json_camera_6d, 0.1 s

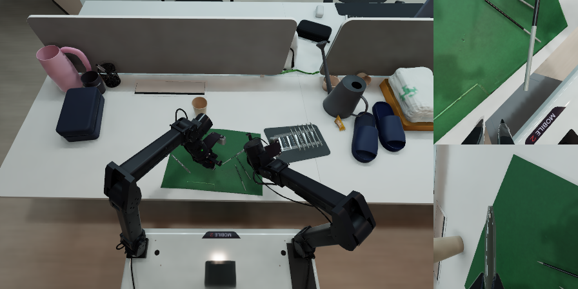R 134 12 955, -9 -33 94, 29 89 34, 9. L -18 83 899, 40 58 71, 68 32 -65, 13. Camera 958, 0 -49 -87
{"right": {"position": [0.134, 0.012, 0.955], "rotation": [0.952, -0.306, -0.022, 0.294, 0.892, 0.342], "gripper": 0.009}, "left": {"position": [-0.018, 0.083, 0.899], "rotation": [0.608, -0.748, 0.265, 0.684, 0.325, -0.653], "gripper": 0.013}}

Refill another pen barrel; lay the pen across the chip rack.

{"right": {"position": [0.156, 0.005, 0.962], "rotation": [0.945, -0.288, 0.158, 0.250, 0.942, 0.223], "gripper": 0.000}, "left": {"position": [0.000, 0.098, 0.902], "rotation": [0.492, -0.824, 0.280, 0.781, 0.276, -0.560], "gripper": 0.013}}
